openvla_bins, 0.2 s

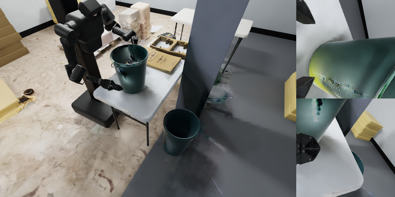R -219 -73 1229, 86 27 43, -30 95 0, 0. L -105 -374 1491, 16 94 -30, -98 11 -16, 108. Camera 1010, -1 -66 -75

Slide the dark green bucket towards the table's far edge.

141 126 142 171 138 132 0 120 158 111 113 149 147 255
